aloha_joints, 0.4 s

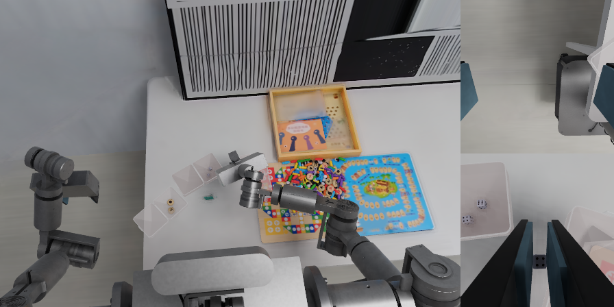R joints 143 -101 8 60 23 -66 -124, 513 -66 78, 52 15 -84, 34 -94 5, 8. L joints -122 -88 107 -110 -16 139 -24, 397 405 190, 3 -1 -100, -4 -100 0, 82. Camera -49 -23 1255, 46 -2 -89, -9 -100 -2
[-2.136, -1.534, 1.873, -1.928, -0.286, 2.420, -0.420, 1.00, 2.504, -1.764, 0.143, 1.040, 0.406, -1.159, -2.157, 0.10]

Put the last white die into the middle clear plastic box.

[-2.136, -1.534, 1.873, -1.928, -0.286, 2.420, -0.420, 1.00, 2.557, -1.970, 0.067, 0.587, 0.621, -0.814, -2.414, 0.07]
